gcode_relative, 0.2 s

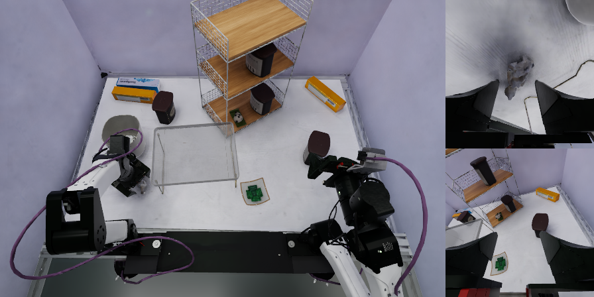R 182 -292 286, 100 2 -9, -1 -96 -27, 91. L 215 314 28, 24 12 -96, 80 -59 13, 69. Camera -156 -10 940, 49 2 -87, 0 -100 -2

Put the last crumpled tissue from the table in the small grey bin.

T2 G91 G1 X0.8 Y0.2 Z-4.1 A0.0 B0.0 C0.0 S69.9
